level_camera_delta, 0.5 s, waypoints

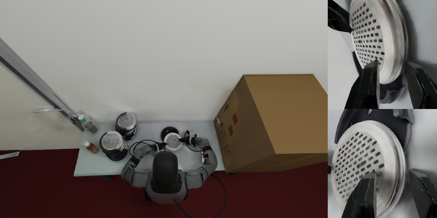R 150 1169 396, -72 62 32, 69 61 38, 35. L 18 1159 344, 70 61 36, -54 79 -29, 28. Camera 1197, 1 87 50, 100 -1 0

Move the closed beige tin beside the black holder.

R513500428544484452512 L476481548517503526480
